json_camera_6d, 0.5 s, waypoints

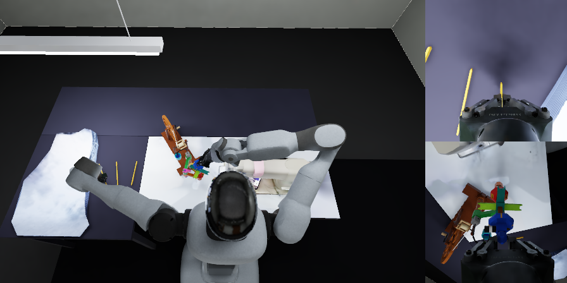R -69 101 1185, -49 24 84, -35 83 -44, 19. L -665 250 1473, -8 36 93, -88 42 -24, 3. Camera 1427, 0 -50 -87
{"right": {"position": [-0.069, 0.101, 1.185], "rotation": [0.798, 0.512, 0.318, -0.354, 0.826, -0.439], "gripper": 0.019}, "left": {"position": [-0.665, 0.250, 1.473], "rotation": [0.475, 0.835, -0.278, -0.876, 0.420, -0.236], "gripper": 0.003}}

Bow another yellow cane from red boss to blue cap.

{"right": {"position": [-0.068, 0.097, 1.186], "rotation": [0.850, 0.228, 0.476, 0.026, 0.883, -0.469], "gripper": 0.000}, "left": {"position": [-0.608, 0.273, 1.373], "rotation": [0.747, 0.596, -0.294, -0.664, 0.685, -0.300], "gripper": 0.000}}
